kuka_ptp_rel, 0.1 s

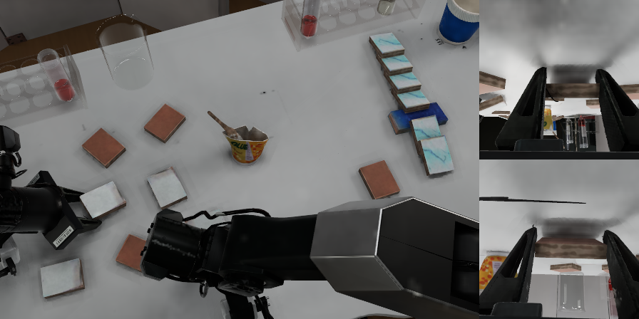R joints 58 140 -95 28 -23 -127, 306 39 20, 51 2 -86, -4 100 1, 55. L joints -7 134 -77 20 -29 -117, 409 201 15, 15 -51 -85, 96 28 0, 43. Camera 78 73 741, 42 -14 -90, -32 -95 0

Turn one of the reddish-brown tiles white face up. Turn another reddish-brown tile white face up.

R: PTP_REL {A1 0.00, A2 0.01, A3 -0.08, A4 0.10, A5 0.02, A6 0.00}
R: GRIP(52.4)
L: GRIP(38.7)
